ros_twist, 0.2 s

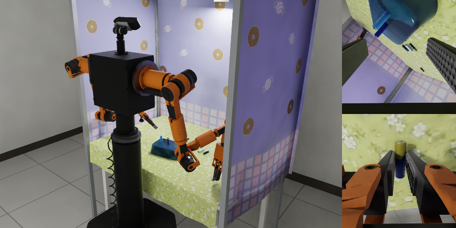R 276 -415 42, -15 9 -98, -29 -96 -4, 13. L 424 182 136, 0 -87 -50, 72 34 -60, 71. Camera -993 -1146 938, 72 60 -34, 64 -77 0

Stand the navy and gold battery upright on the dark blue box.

right_twist: {linear: {x: 0.086, y: 0.191, z: 0.045}, angular: {x: 0.72, y: -0.31, z: 0.94}}
right_gripper: {position: 0.011}
left_twist: {linear: {x: 0.000, y: 0.000, z: 0.000}, angular: {x: 0.00, y: 0.00, z: 0.00}}
left_gripper: {position: 0.073}
